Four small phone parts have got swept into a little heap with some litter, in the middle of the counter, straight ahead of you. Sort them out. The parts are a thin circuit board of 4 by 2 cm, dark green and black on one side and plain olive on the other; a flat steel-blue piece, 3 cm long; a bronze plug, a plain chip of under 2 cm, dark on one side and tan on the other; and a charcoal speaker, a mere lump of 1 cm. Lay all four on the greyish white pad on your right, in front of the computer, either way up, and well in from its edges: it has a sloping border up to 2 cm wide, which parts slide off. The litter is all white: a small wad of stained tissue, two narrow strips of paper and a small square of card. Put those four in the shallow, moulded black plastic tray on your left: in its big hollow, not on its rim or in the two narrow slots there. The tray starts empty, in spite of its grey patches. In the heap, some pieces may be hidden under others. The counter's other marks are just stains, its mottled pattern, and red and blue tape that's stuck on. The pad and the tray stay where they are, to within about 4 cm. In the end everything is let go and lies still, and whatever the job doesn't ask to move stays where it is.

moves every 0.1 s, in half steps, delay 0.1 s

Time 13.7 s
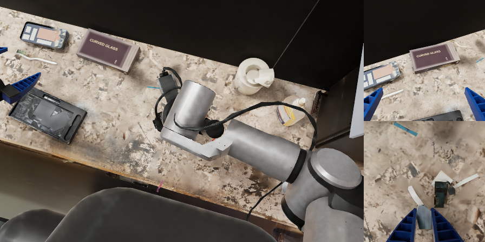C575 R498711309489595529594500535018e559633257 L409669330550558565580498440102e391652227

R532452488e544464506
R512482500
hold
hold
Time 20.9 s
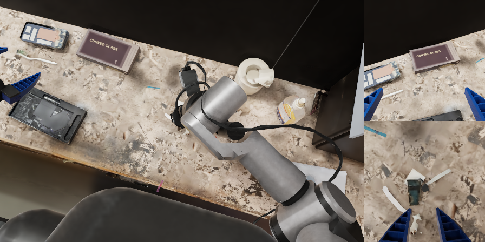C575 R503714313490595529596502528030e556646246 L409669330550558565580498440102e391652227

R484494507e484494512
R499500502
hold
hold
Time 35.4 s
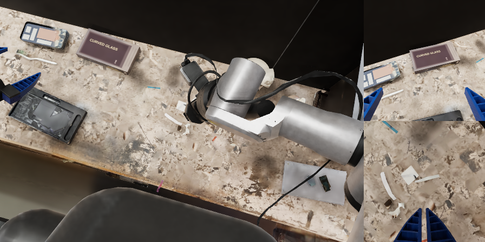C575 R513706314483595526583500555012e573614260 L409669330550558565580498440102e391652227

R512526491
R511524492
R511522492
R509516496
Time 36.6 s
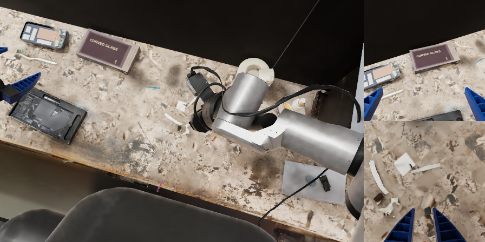C575 R516715311483595526584500555022e575619258 L409669330550558565580498440102e391652227

R506510497
R507510499
R506510497
R505510498
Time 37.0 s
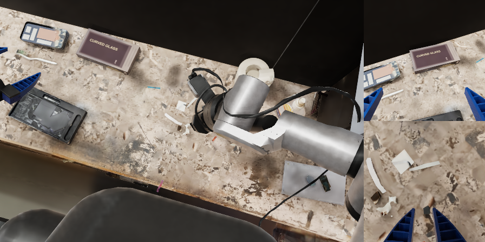C575 R517716311483595526584500555022e575619257 L409669330550558565580498440102e391652227

R505510496
R506510497
R505510496
R505510498
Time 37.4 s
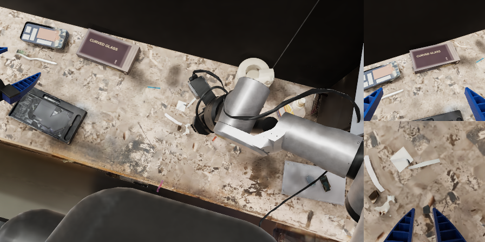C575 R517718310482595526584500555022e575620257 L409669330550558565580498440102e391652227

R505508498
R504506500
R503504499
hold
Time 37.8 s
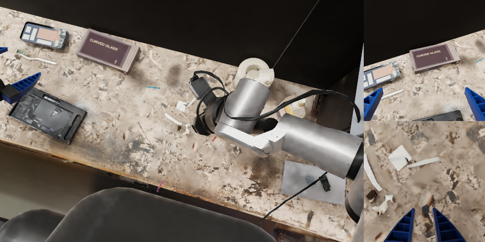C575 R518719310483595526584500555022e575621256 L409669330550558565580498440102e391652227

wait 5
R503512499
R505524498
R506526497
R501524498
R498522499
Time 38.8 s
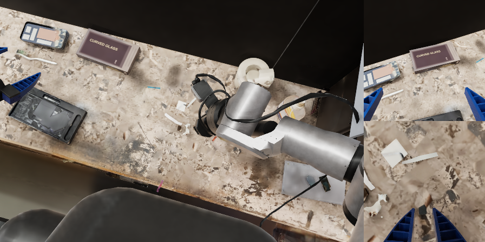C575 R519723310483595526584500555022e574623256 L409669330550558565580498440102e391652227

R497518498
R498512499
R498506499
R498504499
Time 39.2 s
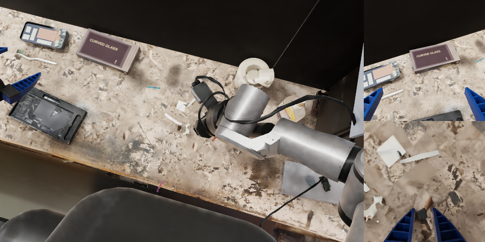C575 R519726310483595526584500555022e573624256 L409669330550558565580498440102e391652227

R499504497500500500478
R499504497500500500478
R498504495498500499488
R498504495498500499491
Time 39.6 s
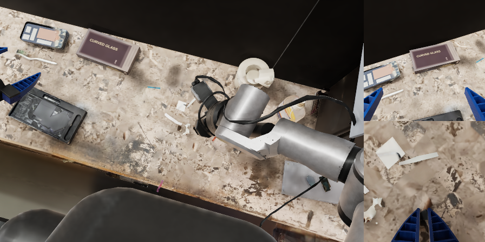C575 R519726310483595527583499555009e573624256 L409669330550558565580498440102e391652227

R498504495498500499491
R498504495497500501491
R498492495
R498480495
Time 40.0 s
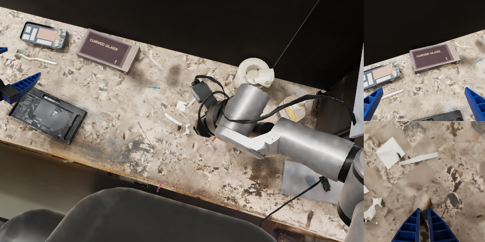C575 R519726310483595526583500555009e574623256 L409669330550558565580498440102e391652227

R507444495
R515414494
R530408487
R540416477
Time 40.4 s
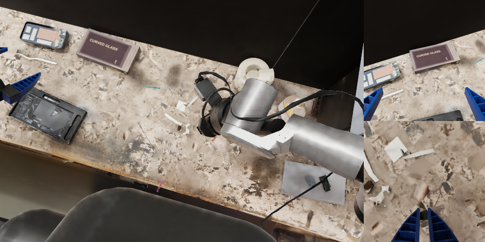C575 R521715308483595525583500555009e579618255 L409669330550558565580498440102e391652227

R530452483
R508480498
R496496500
R497496501
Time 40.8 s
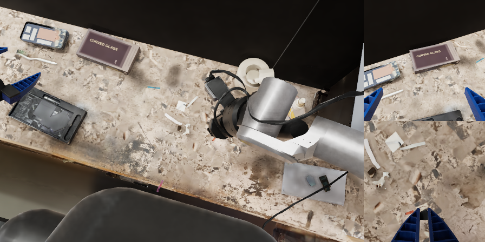C575 R526707305483595525583500555009e585612252 L409669330550558565580498440102e391652227

R497496501
R497496501
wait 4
R501502498e502504497
R498506495501504503491e507512488
R496512486501508507491e513524477
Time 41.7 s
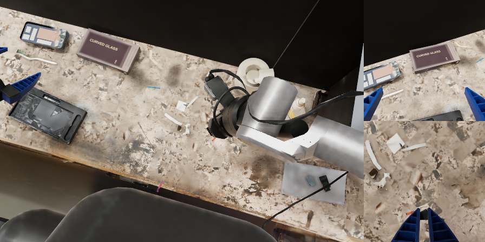C575 R526707305482595526584501554009e586613250 L409669330550558565580498440102e391652227

R498518478500512512491e518534464
R501522473500516516491e523542451
R508524470500518516491e525548438
R517526469500522516491e524552429
